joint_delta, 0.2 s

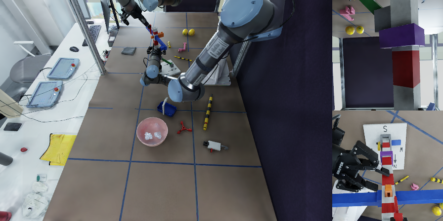R joints 51 6 47 -153 126 -2, 531 -8 432, -49 -29 -82, 48 -88 3, 12. L joints -39 -139 -52 -223 -117 -209, 475 -5 286, -5 -100 0, 100 -5 -1, 57. Camera 360 1117 1016, 3 -58 -82, -100 -4 -2

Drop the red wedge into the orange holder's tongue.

R497508484499507486488 L500500500500500500501
